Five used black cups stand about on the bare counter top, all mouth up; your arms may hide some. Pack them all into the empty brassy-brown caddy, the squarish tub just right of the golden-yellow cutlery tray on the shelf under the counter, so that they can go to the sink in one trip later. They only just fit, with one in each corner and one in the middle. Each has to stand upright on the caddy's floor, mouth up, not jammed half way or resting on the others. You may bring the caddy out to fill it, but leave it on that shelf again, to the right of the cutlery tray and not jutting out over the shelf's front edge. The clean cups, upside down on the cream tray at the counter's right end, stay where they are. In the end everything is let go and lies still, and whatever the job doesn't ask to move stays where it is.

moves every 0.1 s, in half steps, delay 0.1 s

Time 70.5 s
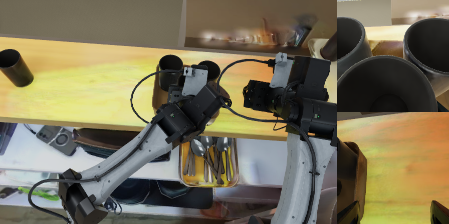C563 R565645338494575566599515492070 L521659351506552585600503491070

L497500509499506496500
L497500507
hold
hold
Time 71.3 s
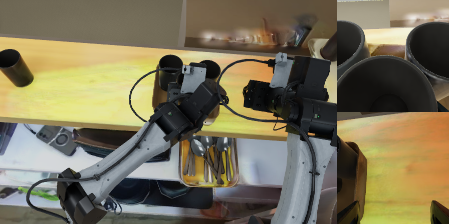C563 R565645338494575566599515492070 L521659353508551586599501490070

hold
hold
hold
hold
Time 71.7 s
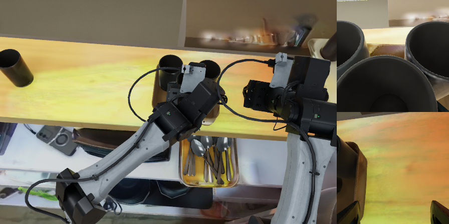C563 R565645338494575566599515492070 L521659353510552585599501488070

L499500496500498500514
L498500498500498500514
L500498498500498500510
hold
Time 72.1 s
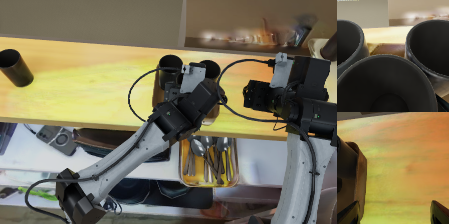C563 R565645338494575566599515492070 L521660353509552585599501488083

hold
L500496500
L499478484
L497462470
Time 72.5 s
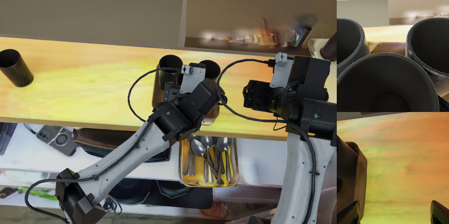C563 R565645338494575566599515492070 L521660353509553585599502488083

L487428445
L481392422505496495500
L451400433507492495500
L418426456505486495500
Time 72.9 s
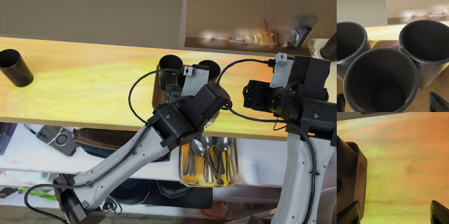C563 R565645338494575566599515492070 L521652345511553584599502486083

L400464480502482502500
L397494500499480504500
L405510511499480504500
L407514515499482504500
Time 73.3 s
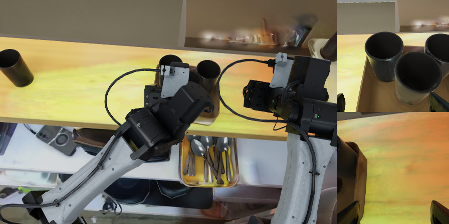C563 R565645338494575566599515492070 L506643340507551586600500492083

L437506512500488502500
L441496511502492498500
L441496513504494497500
L426500516502492498500
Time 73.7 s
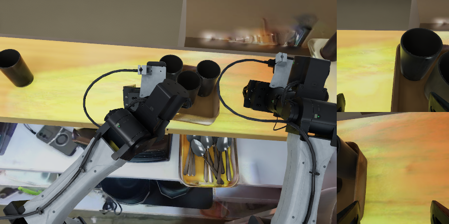C563 R565645338494575566599515492070 L493645341499552585600502500083

L448496514504494497500
L452492514504494497500
L446496517504494497500
L430502519502492498500
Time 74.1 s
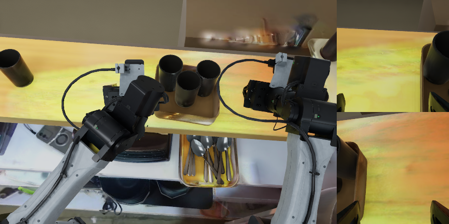C563 R565645338494575566599515492070 L481645343495552585600502505083

L448498516504494497500
L452494514504498497500
L448496516504498497500
L428500522504494497500
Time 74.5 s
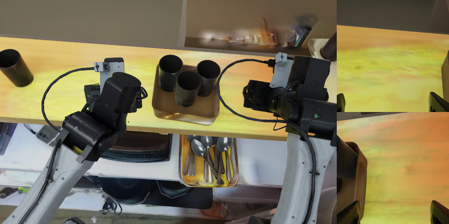C563 R565645338494575566599515492070 L469645344490553585599502510083

L450496518504496497500
L454494517506498497500
L449494520504498497500
L430498521504496497500
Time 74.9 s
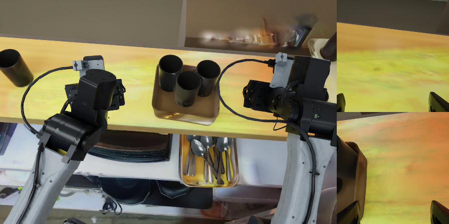C563 R565645338494575566599515492070 L458646345486553584599502515083

L450494518
L456494517506500499500
L449494522506498499500
L429496525504496499500
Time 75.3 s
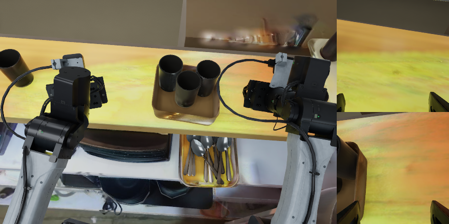C563 R565645338494575566599515492070 L446646346482553583598501520083

L449494522
L453494522506500497500
L449494522506500497500
L429494525506496499500
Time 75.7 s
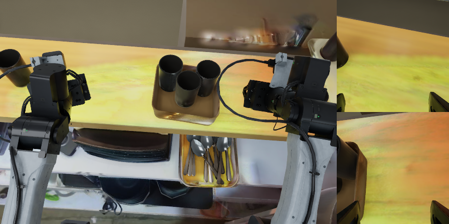C563 R565645338494575566599515492070 L435646348478553582597501525083

L449494522
L451496526506500499500
L444498529504500499500
L424500532504496499500
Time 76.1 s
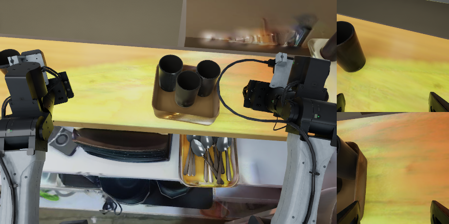C563 R565645338494575566599515492070 L424646348474552581596501530083

L447500533
L453494534506500499500
L454486532508502501500
L446482531508500501500
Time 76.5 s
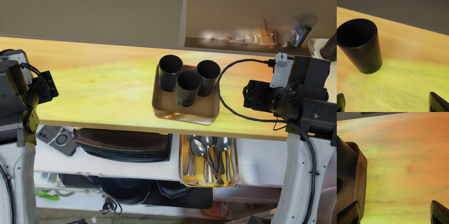C563 R565645338494575566599515492070 L413649349471555579594501534083

L450478530508498501500
L463478532510500500500
L478478528511502502500
L480480526509502503500
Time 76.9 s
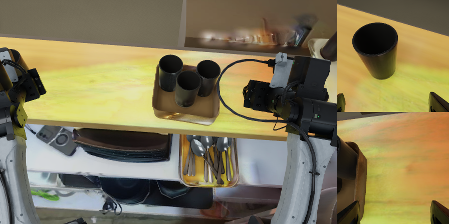C563 R565645338494575566599515492070 L405649350469555578593501537083

L480480526509502503500
L476482526508502501500
L476482526508500501500
L478482526508500501500
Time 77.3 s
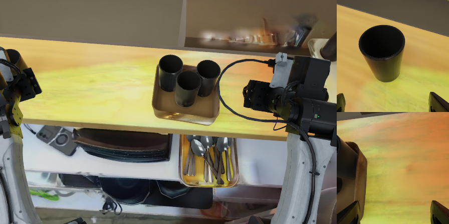C563 R565645338494575566599515492070 L402649351468555577593501538083

L480480526509500503500
L482480525509502503500
L486480525509502503500
L490480524508502501500
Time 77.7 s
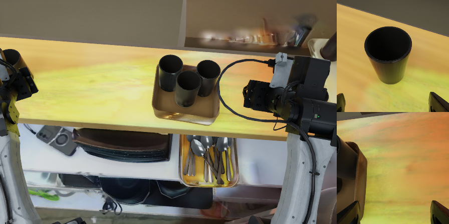C563 R565645338494575566599515492070 L400649351468555577592501538083

L494480523508502501500
L494482523508502501500
L493484521508502501500
L493484521508502501500
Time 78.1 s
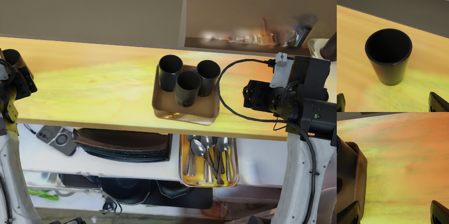C563 R565645338494575566599515492070 L400648351468554578593501538083

L493484521508500501500
L493484521509500503500
L493484521509500503500
L493486521506500501500
L493486519506500501500
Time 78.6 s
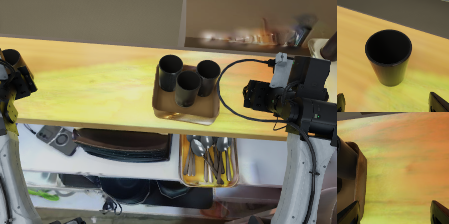C563 R565645338494575566599515492070 L400648352468554578593500538083

L493488519506500501500
L493488519506500501500
L493488519506500501500
L493488519506500501500
L493488519506500501500
L495488517506500501500
L496486513
L499488506
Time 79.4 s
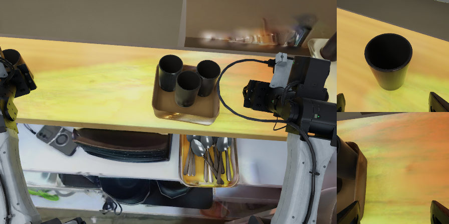C563 R565645338494575566599515492070 L399648353468553578593500538083

L499490504
L501494504
L501496504
L501496504
L501496504
L500496502
L500496502
L500496502
L500496502
L500496502
hold
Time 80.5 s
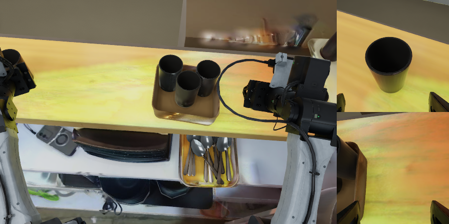C563 R565645338494575566599515492070 L399647354467552579593500538083

hold
hold
hold
L493518517500500500515
L487536530500500500516
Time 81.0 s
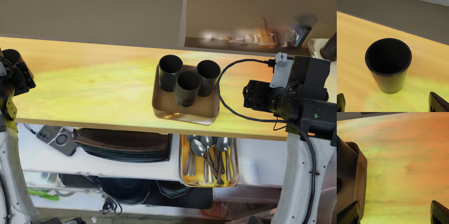C563 R565645338494575566599515492070 L399646354468551579593500538087

L478550550500500500508
L474560555
L476556552
L480546542
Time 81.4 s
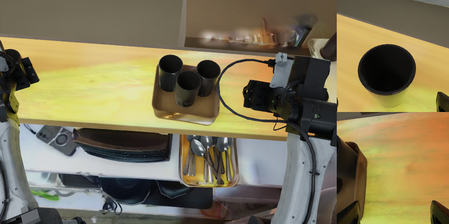C563 R565645338494575566599515492070 L396651362468551580593500538098

L483536533
L489526520
L490526516
L492524513
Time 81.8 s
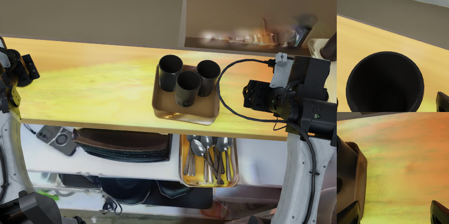C563 R565645338494575566599515492070 L394655367468550580593500537098

L490524514
L490526516
L490522514
L492516513
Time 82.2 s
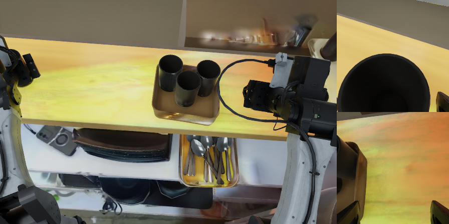C563 R565645338494575566599515492070 L392658370468551580593500537098

L492512513
L493506509
L495502505
hold
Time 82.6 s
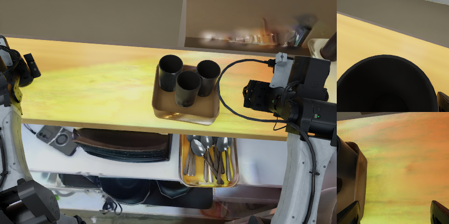C563 R565645338494575566599515492070 L392660371468552579593500537098

hold
hold
hold
hold
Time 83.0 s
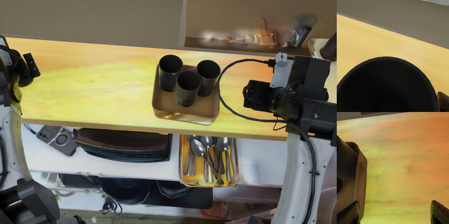C563 R565645338494575566599515492070 L391660371468551580593500538098

hold
L500502500498500500495
L500502500498500500495
L500502500498500500490
L502504498498500498490
L502506498498500498490
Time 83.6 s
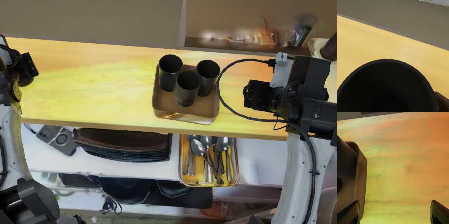C563 R565645338494575566599515492070 L391659372468551580593500538088

L502506498498500498490
L502506498498500498490
L502506498498500498490
L502506498498500498490
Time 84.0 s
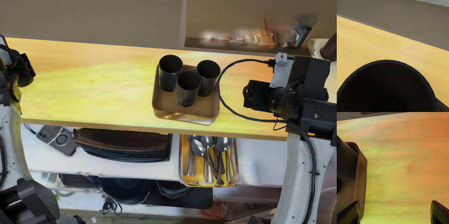C563 R565645338494575566599515492070 L391659372468551580593500538073

L502508498498500498490
L500506498498500500490
L500506498498500500495
L500506498498500500495
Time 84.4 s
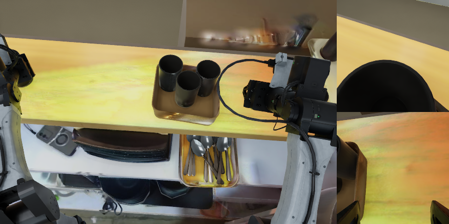C563 R565645338494575566599515492070 L391659372468551580593500538070

L501484496498504500495
L501460496498508498505
L511416492498518500500
L522380486500526500500
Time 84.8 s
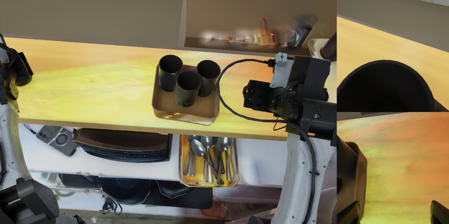C563 R565645338494575566599515492070 L391655372469551580593499536070

L553400475498530500500
L578442467494532499500
L595490463485534496500
L578504469485526496500
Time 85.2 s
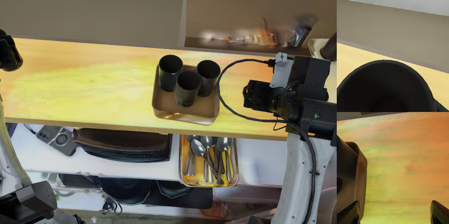C563 R565645338494575566599515492070 L395638370478548585597499526070

L586486466496526501500
L591472461503524504500
L604470455505526503500
L585476462505522503500
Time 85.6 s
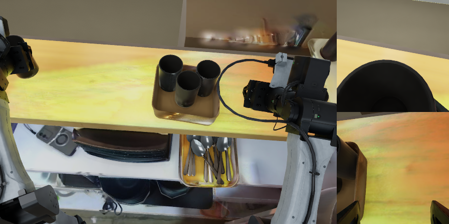C563 R565645338494575566599515492070 L406640367488553584599499515070

L582488467502520502500
L582500469500520502500
L596502466500524502500
L576496468502518502500
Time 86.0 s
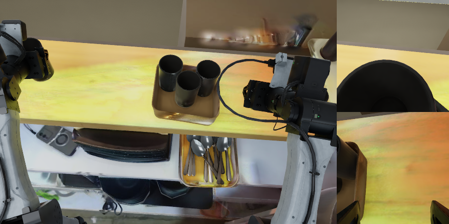C563 R565645338494575566599515492070 L419639363497553585600499504070

L574488466504518501500
L577488463504518501500
L593492463502522502500
L574494468502518502500
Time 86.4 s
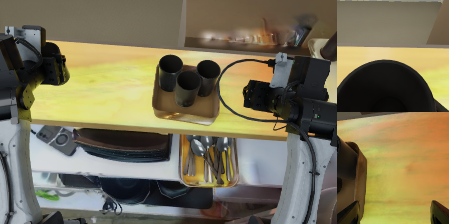C563 R565645338494575566599515492070 L431638360506552585600499494070

L568494467502516502500
L569498465500514502500
L583502460500518502500
L567498465500514500500
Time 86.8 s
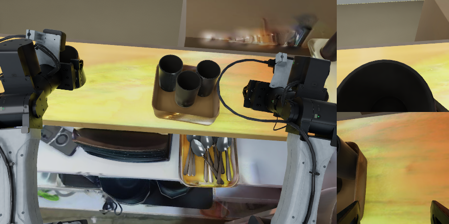C563 R565645338494575566599515492070 L443637357515552584599499483070

L561498464500512500500
L565498465502512500500
L581500461500516500500
L563500466500512500500
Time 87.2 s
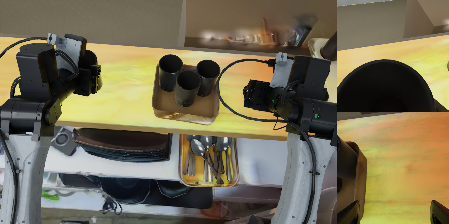C563 R565645338494575566599515492070 L455638353523552582596500473070

L557496467502510500500
L561498466502510500500
L575500462502514500500
L557498467502510500500
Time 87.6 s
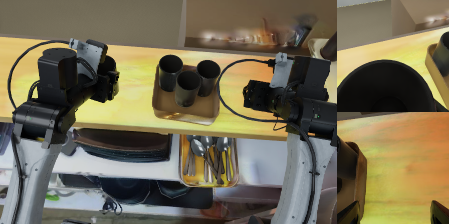C563 R565645338494575566599515492070 L467638349531552580593500464070

L554496469502510500500
L558496469502510500500
L575496464502514500500
L558494470502510500500
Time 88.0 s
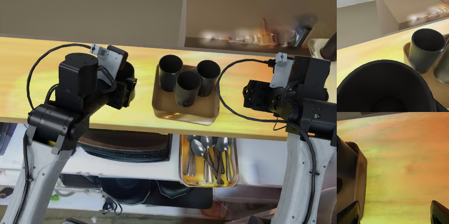C563 R565645338494575566599515492070 L479638345538553576590500456070

L553494475502508500500
L549494480504506499500
L554494481504508499500
L550492484504508497500
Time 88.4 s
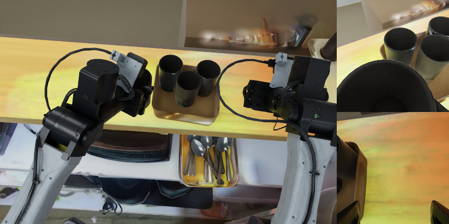C563 R565645338494575566599515492070 L489639340544553572586500448070

L539488490504506497500
L524484496506502497500
L519482495508502497500
L517482493506500497500
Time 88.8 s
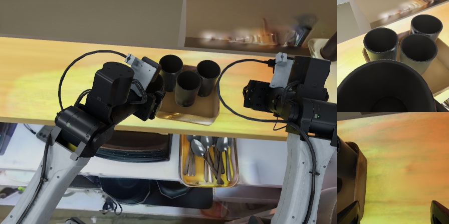C563 R565645338494575566599515492070 L495640338547554569583499444070

L521482493506502497500
L521482495506502497500
L519486495506502497500
L519486495506500497500
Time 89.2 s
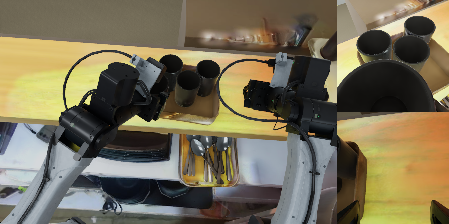C563 R565645338494575566599515492070 L498639337549554569582500442070

L517486493506500497500
L512484496506500497500
L506484499506498497500
L504482501506498497500
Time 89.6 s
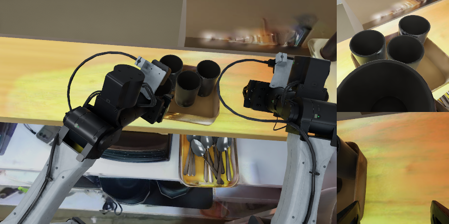C563 R565645338494575566599515492070 L500639336550554568581500441070

L502484502506498497500
L502484500506498497500
L502486498506498497500
L502486500506498497500
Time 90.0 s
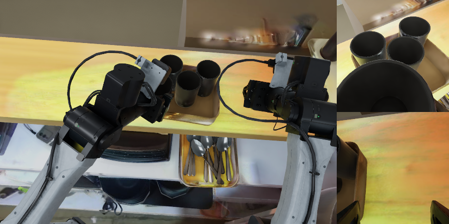C563 R565645338494575566599515492070 L500639337550554568581500441070

L502486500506498497500
L502486498506498497500
L502486498506498497500
L502486498506498497500
L502486498506498497500
L502486498506498497500
L502486500506498497500
L500488500
L500492498
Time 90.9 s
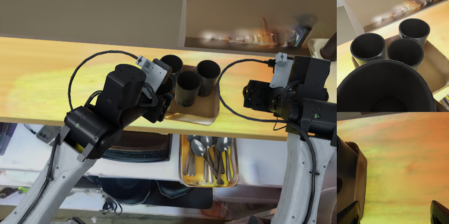C563 R565645338494575566599515492070 L501638337550553569581500441070

L497494496
L497494496
L497496496
L497496496
L497496496
L497496496
L497496496
L497496496
L497496496
L497496496
L507498509
L516502524
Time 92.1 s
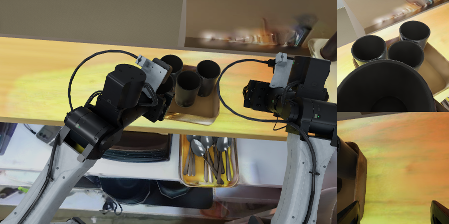C563 R565645338494575566599515492070 L501638337550552570581500442070

L527508540
L535516553
L530532546
L519542531
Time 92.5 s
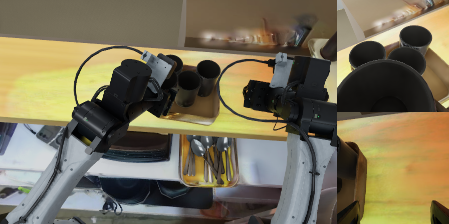C563 R565645338494575566599515492070 L504639341550552570581500442070

L511546518
L506552511
L503544506
L501534504
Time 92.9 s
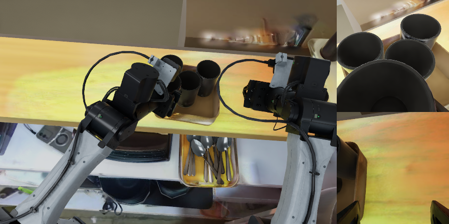C563 R565645338494575566599515492070 L506648344549554569581500442070

L501516504505502495500
L499516504
L501518504
L500524502
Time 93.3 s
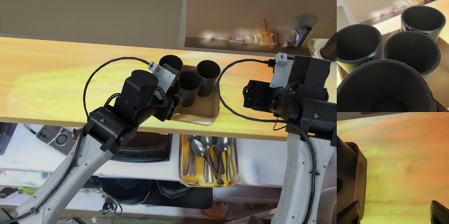C563 R565645338494575566599515492070 L506653344549552569581500442070

L500520502
L500516502
L498514502
L498514500
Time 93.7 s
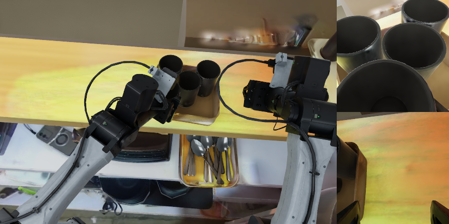C563 R565645338494575566599515492070 L507656345549552570581500442070

L498518500
L498516500
L498512500
L498508500
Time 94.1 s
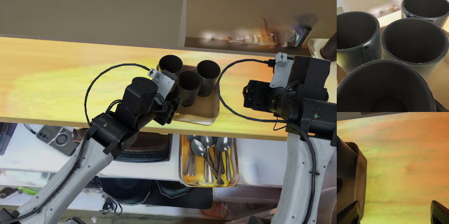C563 R565645338494575566599515492070 L507658345550551570581500442070

L498506500
L498506500
L498506500
L498506500
L498506500
L498506500
L498504500
